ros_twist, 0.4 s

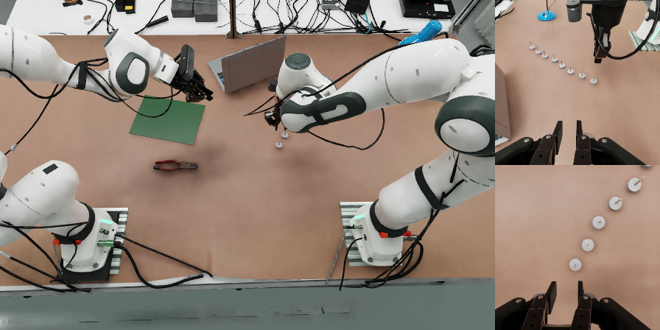R 343 -184 149, 2 0 -100, -2 -100 0, 31. L 420 83 248, -1 -71 -71, -100 1 1, 22. Camera -222 -25 1076, 40 -3 -91, -3 -100 2

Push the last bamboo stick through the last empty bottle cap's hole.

right_twist: {linear: {x: -0.001, y: 0.000, z: 0.013}, angular: {x: 0.00, y: 0.00, z: -0.01}}
right_gripper: {position: 0.032}
left_twist: {linear: {x: 0.000, y: 0.000, z: 0.000}, angular: {x: 0.00, y: 0.00, z: 0.00}}
left_gripper: {position: 0.021}
